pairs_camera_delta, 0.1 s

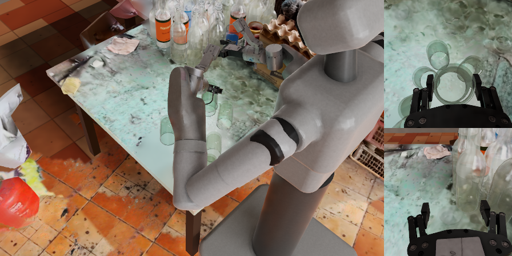R 102 -321 1555, -77 -28 58, 61 -58 53, 70. L 62 -140 1366, 27 -4 96, 92 31 -24, 54. Camera 1176, 2 -64 -76

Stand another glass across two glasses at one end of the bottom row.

L: position x=-6 y=-21 z=+11 rotation rx=-0.1 ry=+0.4 rz=+0.7 grip=-11
